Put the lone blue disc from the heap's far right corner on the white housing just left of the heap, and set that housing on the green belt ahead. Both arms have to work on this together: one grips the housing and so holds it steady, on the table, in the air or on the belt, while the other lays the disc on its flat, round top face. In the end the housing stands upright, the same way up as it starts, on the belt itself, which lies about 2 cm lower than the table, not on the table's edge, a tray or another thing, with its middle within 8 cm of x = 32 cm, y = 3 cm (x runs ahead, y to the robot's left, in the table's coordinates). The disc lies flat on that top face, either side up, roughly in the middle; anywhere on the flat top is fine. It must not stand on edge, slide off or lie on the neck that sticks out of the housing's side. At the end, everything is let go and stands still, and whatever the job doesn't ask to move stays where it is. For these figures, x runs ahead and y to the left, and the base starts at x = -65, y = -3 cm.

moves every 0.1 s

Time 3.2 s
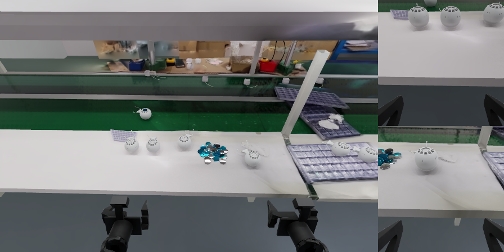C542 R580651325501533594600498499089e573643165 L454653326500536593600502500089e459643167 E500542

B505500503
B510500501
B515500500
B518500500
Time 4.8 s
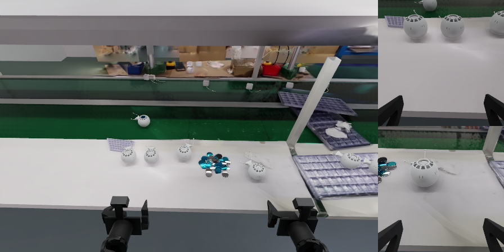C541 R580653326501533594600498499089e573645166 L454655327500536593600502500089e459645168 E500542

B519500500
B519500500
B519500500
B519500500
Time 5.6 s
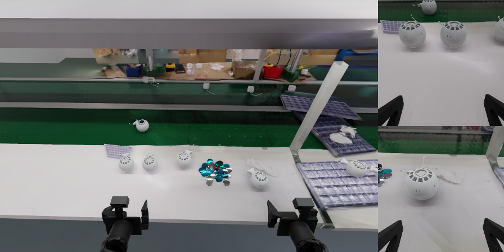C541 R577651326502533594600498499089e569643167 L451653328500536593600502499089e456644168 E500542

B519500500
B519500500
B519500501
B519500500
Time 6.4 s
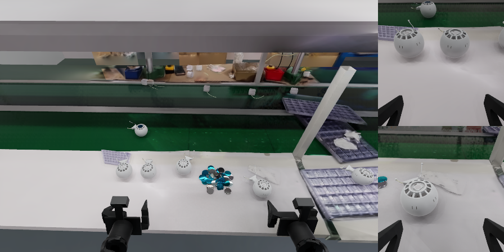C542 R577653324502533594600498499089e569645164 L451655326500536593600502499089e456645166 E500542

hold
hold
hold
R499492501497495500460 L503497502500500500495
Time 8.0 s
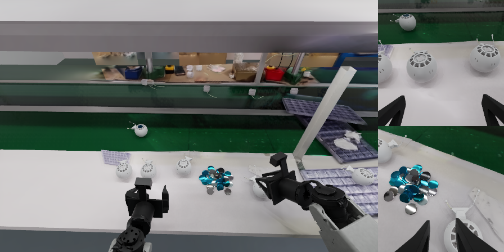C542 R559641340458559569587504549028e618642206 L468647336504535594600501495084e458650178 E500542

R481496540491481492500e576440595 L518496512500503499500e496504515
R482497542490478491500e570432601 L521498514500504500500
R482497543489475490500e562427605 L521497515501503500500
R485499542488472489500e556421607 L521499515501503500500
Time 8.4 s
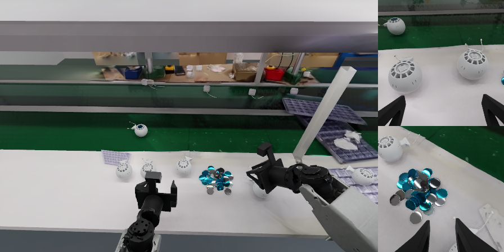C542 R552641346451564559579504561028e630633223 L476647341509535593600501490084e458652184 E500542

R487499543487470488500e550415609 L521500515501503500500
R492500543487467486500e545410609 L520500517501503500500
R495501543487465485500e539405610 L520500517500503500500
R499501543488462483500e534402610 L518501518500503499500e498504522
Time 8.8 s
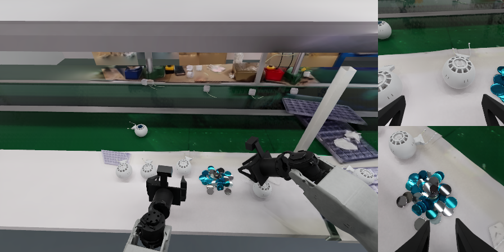C542 R545641350444569546568505573028e636625237 L484648346513535593599501486084e460653191 E500542

R503502542488460482500e528400609 L518503519501503499500e497504522
R509503542488458480500e522399607 L515506521
R514504541489456478500e516399606 L511507521501502501500
R519504539489453477500e510400603 L509506518
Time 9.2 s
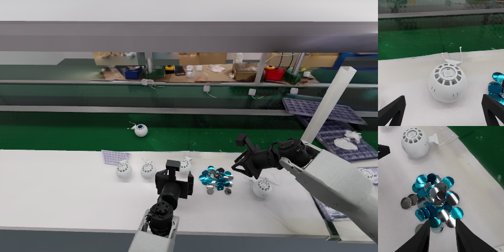C542 R540642354440573534554505584028e638617250 L490651354516534593599501483084e460654198 E500542

R523505538490451475500e504402600 L506505515
R527506536491450474500e499405597 L504504511
R530506535492448473500e493408593 L504503508
R533507533493447472500e488413589 L503500504
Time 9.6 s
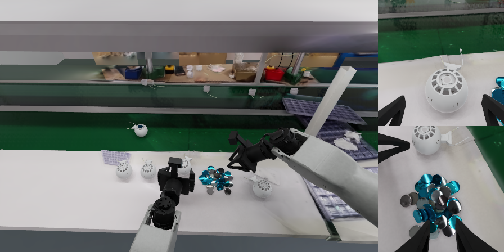C542 R537644357439576520536504593028e638608262 L491653358516534593599501483084e460655202 E500542

R535507531494445472500e482419585 L502499501e494500503
R536508530495445473500e478426580 Le493500502
R535508528497444473500e473434575
R534510524498444475500e469442568 L498498501
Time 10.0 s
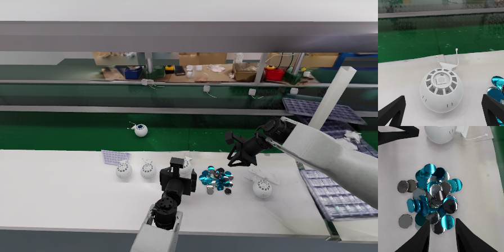C542 R537647360442582503509503600028e635599273 L493653357517534592598500482084e459655203 E500542

R533510522499446478500e467451562 L499498501
R531512519498449483500e466462553
R526512517498454488500e465472544
R516514513497462496500e466486534
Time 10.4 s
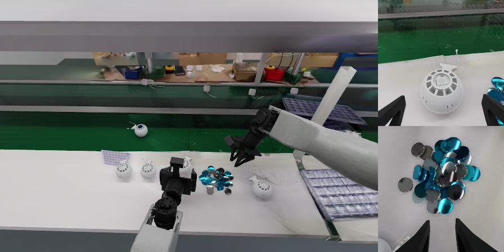C542 R544652363457587476462507592028e628592286 L493653357517534592598500482084e459655203 E500542

R504514508495474503500e470497523
R496510503496489504500
R495512497497496503500
R496511496498496502500
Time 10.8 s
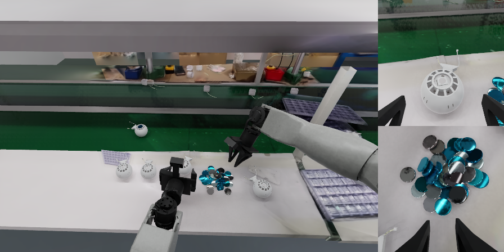C542 R543656364459584464445508583028e620591291 L492653357517534592598500482084e459655203 E500542

R498512497498497501500
R499510497498498501500e496497504
R496509496498497502500e496495504 Le495500502
R497507499499497501500 Le495500502
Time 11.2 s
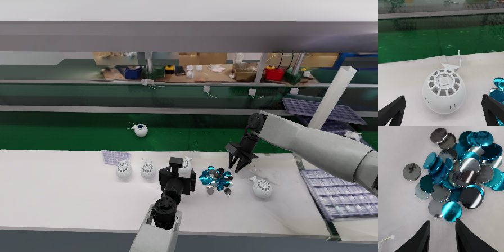C542 R543662362460582460442511581028e619592292 L492653358516534593598501483084e458655203 E500542

R497502503500498502500
R497501502
R498502500
hold
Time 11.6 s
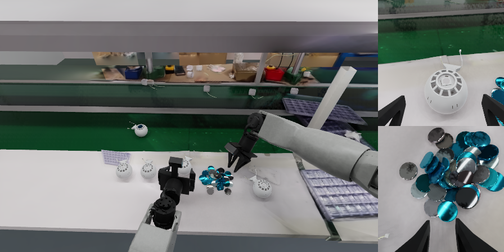C542 R543663363459582460441510580028e618592292 L491653358516534593598501483084e457655203 E500542

hold
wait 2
R499501501 L501502502
R499504501 L501504504
R499504500 L501504505
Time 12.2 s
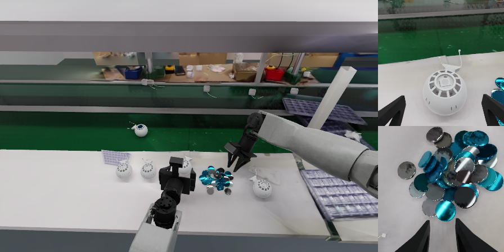C542 R542663363459582460441510580028e617592293 L492653358516534593598501482084e457655204 E500542

R498505500 L501505505
R498506500e497495504 L502505505
R499506500e498494504 L502504504
R501504500 L501504504
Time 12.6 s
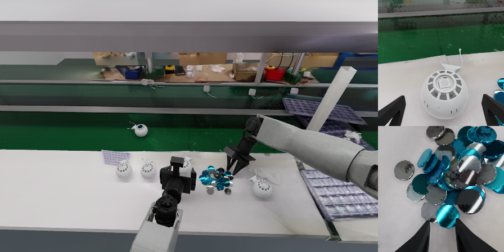C542 R542667362459581459440511580028e616592293 L492655360516534593598501482084e458655205 E500542

R499500504 L501505505
R499500503 L501505504
R499502502 L502504504
R499503501 L502504505
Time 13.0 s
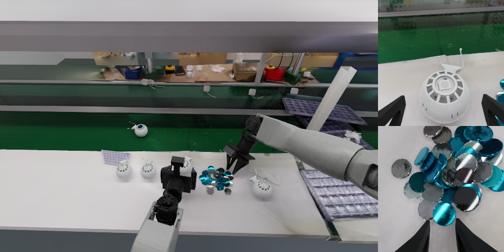C542 R542667363459582459440510580028e616592294 L493657362516534593598501483084e458655206 E500542

R499503501e498495503 L502504504
R500503500e498495503 L501504504
R501502501 L502505505
R500500500 L500500500
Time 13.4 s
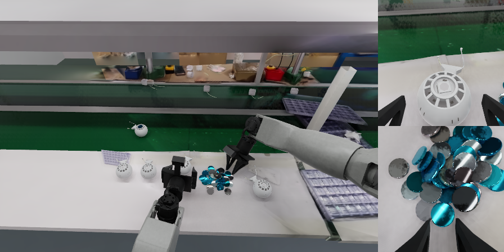C542 R541667363458581459441510580028e615591294 L493658363516534593598501483084e459655208 E500542

L500500500
hold
hold
hold
R500501499 L501506504
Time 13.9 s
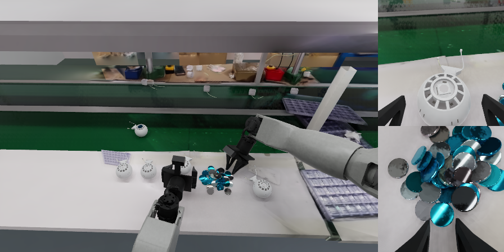C542 R541667363458581459441510580028e615591294 L493658363516534593598501483084e459655208 E500542

R497502498 L502511508
R495502495 L502512509
R494501494 L502508508
R495501494 L501505506
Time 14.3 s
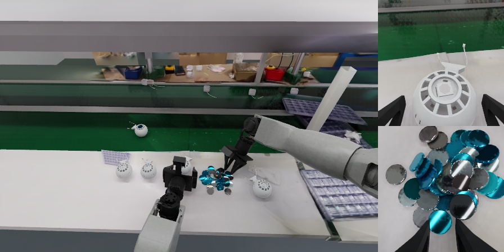C542 R539667362458581460440509580028e615591294 L494662366516534593599501483084e459655210 E500542

R497501495 L501504505
R499502497 L501502503
R501502498
R502502498
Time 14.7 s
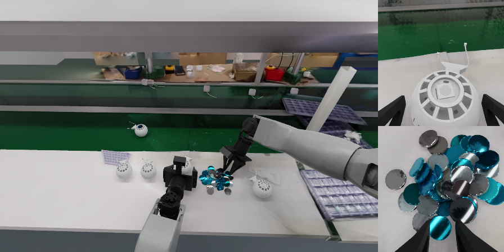C542 R538667362458581460440509580028e615591294 L494663367516534593599501483084e460655211 E500542

R502502499
R501502499
R501501499
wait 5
R501499500
R501497501
R503497503
R503496504
R504498505
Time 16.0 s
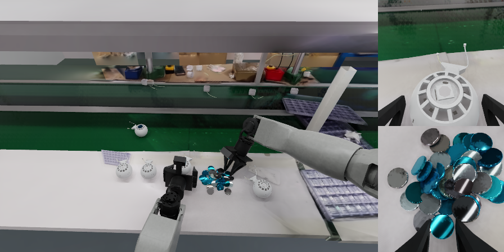C542 R539667361459581459440510580028e616591294 L494663367516534593599501483084e460655211 E500542

R504499506
R503500506
R501500504
R501501504
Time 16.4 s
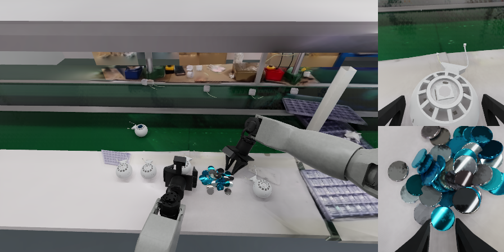C542 R541668362458581459441509580028e616591294 L494663367516534593599501483084e460655211 E500542

R501502504
R501504503
R500505503
R501506503
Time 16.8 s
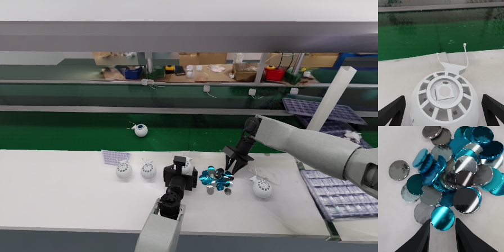C542 R541668363459581458439510579028e615591295 L494663367516534593599501483084e460655211 E500542

R500500500500500500500
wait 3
R498501500
R496501498
R496501497
R495502496
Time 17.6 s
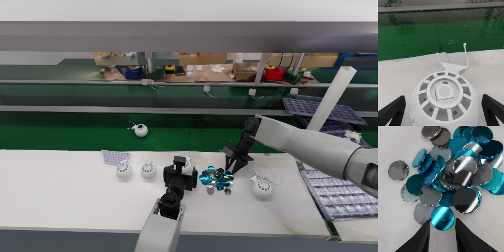C542 R541668363459581459440510580028e615591294 L494663367516534593599501483084e460655211 E500542

R495502496
R495502496
R496502496
R496502496
R496502496
R496502496
R496502496
R496502496
R496501496
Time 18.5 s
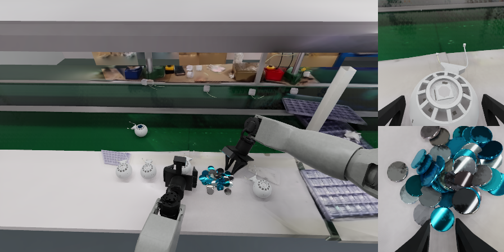C542 R540668362459582460441509580028e616591294 L494663367516534593599501483084e460655211 E500542

R497502496
R498502497
R499501498
R499501498
R498501497
R497501497
R495501496
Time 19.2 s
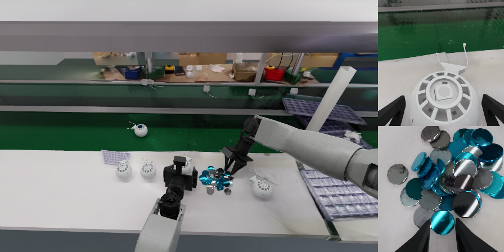C542 R540668362459581459440509580028e616591294 L494663367516534593599501483084e460655211 E500542

R500500500 B500500500
R500500500
hold
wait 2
R500500500500500500487
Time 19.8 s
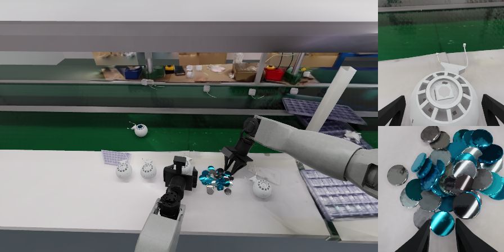C542 R539668362459581459441510580028e616591294 L494663367516534593599501483084e460655211 E500542

R500500500500500500487
R501500499500500500494
hold
hold
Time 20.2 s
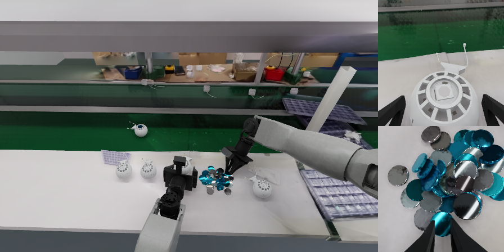C542 R539668362459581459440510580017e615591294 L494663367516534593599501483084e460655211 E500542

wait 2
R500500501
R502500503
R503499505
R505499508
R505498508
R505498509
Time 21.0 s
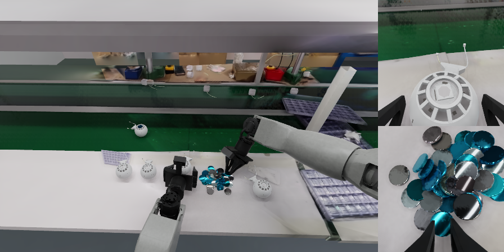C542 R539668362459580457439510579017e615591295 L494663367516534593599501483084e460655211 E500542

R506498510
R508498512
R507498511
R507498511502502499500
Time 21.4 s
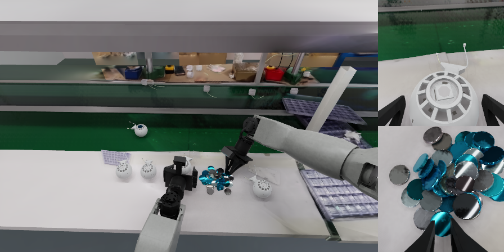C542 R539668362458580456439511578017e614591295 L494663367516534593599501483084e460655211 E500542

R507498510502502499500
R507498510503502499500
R507498511503502499500
R507498510503502499500
R506498510503502499500
R507498510503502499500
R506498510503502499500
R506497510503502499500
R506497510503502499500
R505496509503502499500
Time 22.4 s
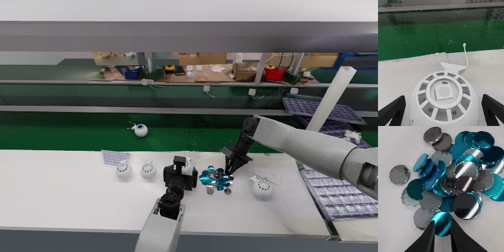C542 R539668362459580456439511578017e614591295 L494663367516534593599501483084e460655211 E500542

R504495509503502499500
R504495509503501500500
R504494509503501500500
R504494509502502500500
R505495510502502500500
R504495509503502500500
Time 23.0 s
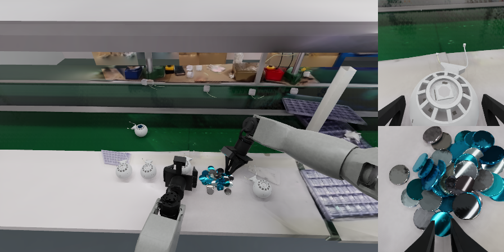C542 R539668362459580457439511578017e614591295 L494663367516534593599501483084e460655211 E500542

R504494509
R504495507
R504496504
R503497503
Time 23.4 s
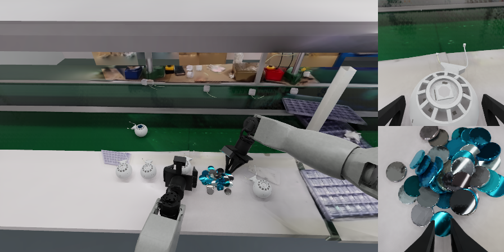C542 R540668363459581459439510579017e614591295 L494663367516534593599501483084e460655211 E500542

R502498502
hold
hold
hold
R499499499499500500509
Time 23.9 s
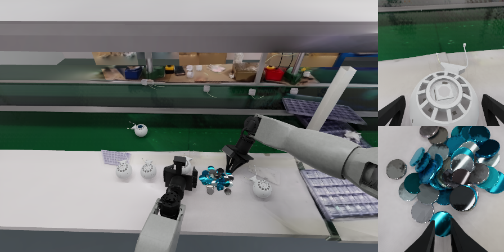C542 R540667363459581459440510579018e614591295 L494663367516534593599501483084e460655211 E500542

R499499499499500500509
R499499500500500500506
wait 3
R498501499
R497501497
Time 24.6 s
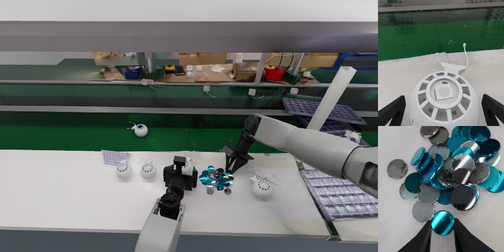C542 R541667363459581459440510579025e614591295 L494663367516534593599501483084e460655211 E500542

R497501497
R498502497
R498502498
R499501498
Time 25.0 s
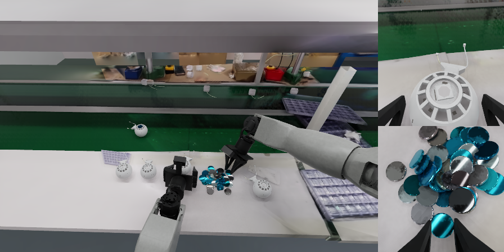C542 R540667363459581459440510580025e614591295 L494663367516534593599501483084e460655211 E500542

hold
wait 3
R500502499500500500489 L500500500499500500466
R499503498500500500489 L500499500499500500466
R499502499500499500493 L500499500500500500480
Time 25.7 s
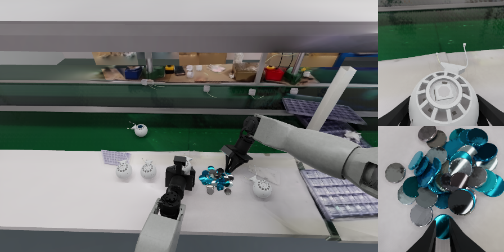C542 R539667363458581459440509580014e615591295 L494663367516534593599501483066e460655211 E500542

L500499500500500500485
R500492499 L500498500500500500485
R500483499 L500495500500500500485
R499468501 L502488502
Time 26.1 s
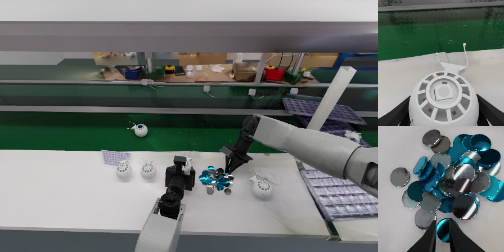C542 R539665362459581458440511579014e615589295 L494663367516535592598501483066e460655212 E500542

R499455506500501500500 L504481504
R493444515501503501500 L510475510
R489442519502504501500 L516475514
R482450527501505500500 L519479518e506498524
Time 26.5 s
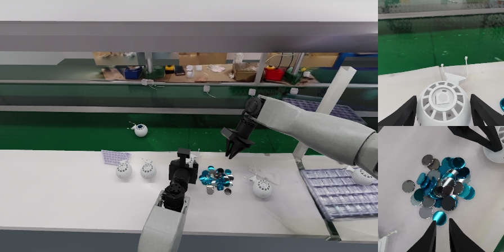C542 R537645367457581460444510582014e616582298 L499655371516534593598500482053e463655216 E500542

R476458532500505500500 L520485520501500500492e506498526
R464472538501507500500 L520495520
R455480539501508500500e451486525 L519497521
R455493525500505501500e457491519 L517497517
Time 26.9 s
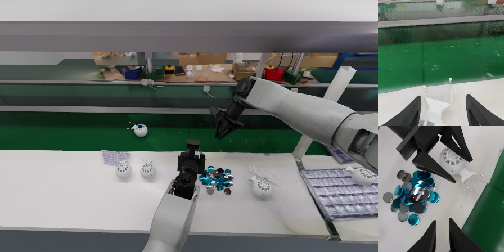C542 R525635382453582466453510588014e605577305 L507652378517534593598500482049e466654224 E500542

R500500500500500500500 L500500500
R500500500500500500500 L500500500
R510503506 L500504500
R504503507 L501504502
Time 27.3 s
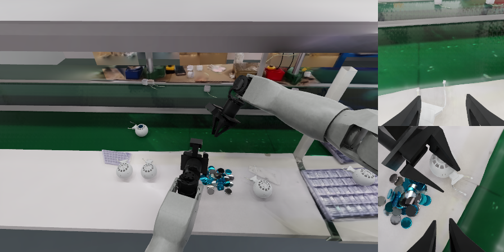C542 R525634384453582467455510589014e601576306 L509653379517534592598500481049e467654226 E500542

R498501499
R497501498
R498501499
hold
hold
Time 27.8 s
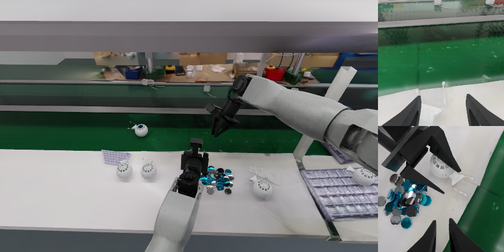C542 R524634384453582467454510588014e601576307 L509653379517534592598500482049e467654226 E500542

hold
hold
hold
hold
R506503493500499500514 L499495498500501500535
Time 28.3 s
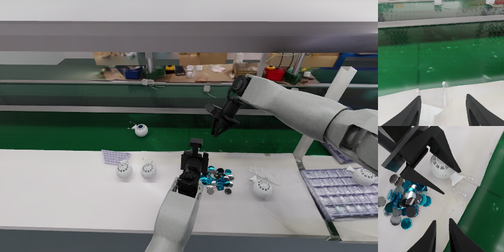C542 R524634384453582467454510588014e601576307 L509653379517534592598501482049e467654226 E500542

R512505486500497500513 L497490496500501500535
R520511479500496500508 L493488491500503500521
R530515477500497499500 L490490486500505500500
R528513480500497499500 L489496486500504500500e474502492
